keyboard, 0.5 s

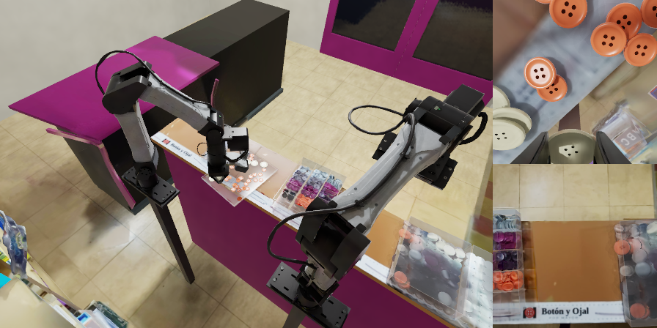R 368 504 420, 29 87 39, 80 0 -60, 98. L -90 794 613, 0 100 -1, 11 -1 -99, 26. Camera 827, 0 76 65, 100 0 0

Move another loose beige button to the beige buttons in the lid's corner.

L> a5 f10 j2 x4
